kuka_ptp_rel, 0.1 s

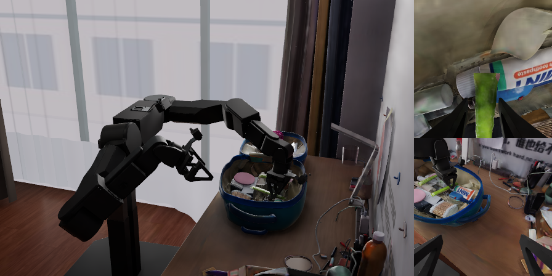R joints -11 69 -25 -122 -88 -1 74, 472 -352 269, 74 40 -54, 48 -88 1, 99. L joints 92 5 -106 46 116 30 -80, 672 -59 67, -12 -8 -99, -30 -95 11, 38. Torso joints 160. Base. Camera 779 -1546 827, -23 91 -34, 97 25 0

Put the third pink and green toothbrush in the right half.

R: GRIP(98.9)
L: PTP_REL {A1 0.23, A2 0.00, A3 0.00, A4 0.10, A5 0.00, A6 0.01, A7 0.00}
L: GRIP(38.9)
